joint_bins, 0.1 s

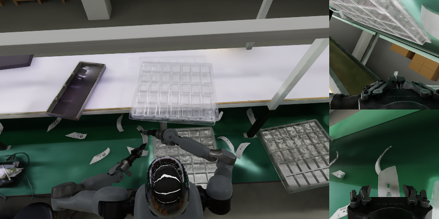R joints -23 67 -35 99 105 -24 42, 532 138 189, 49 62 -61, 30 -78 -56, 67. L joints 47 -25 49 -98 97 41 -15, 451 131 141, 74 -67 -5, 58 67 -47, 3. Camera -137 3 1429, 56 -2 -83, -6 -100 -2

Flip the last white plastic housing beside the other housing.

129 129 127 126 128 129 127 161 128 128 128 128 128 128 128 0
